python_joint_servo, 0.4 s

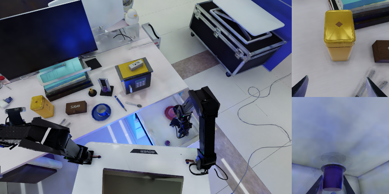R joints 17 128 47 -24 15 -39, 215 -281 -127, -17 -35 -92, 87 -49 2, 26. L joints 86 80 53 -42 45 62, 141 575 137, 72 19 -66, 25 -97 0, 79. Camera -105 -2 873, 50 1 -87, 6 -100 2
right.servo_j([0.303, 2.232, 0.820, -0.423, 0.261, -0.680])
right.gripper.move(0.026)
left.servo_j([1.498, 1.395, 0.924, -0.727, 0.783, 1.087])
left.gripper.move(0.079)

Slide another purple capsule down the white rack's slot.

right.servo_j([0.423, 1.963, 0.882, -0.599, 0.023, -0.376])
right.gripper.move(0.012)
left.gripper.move(0.080)
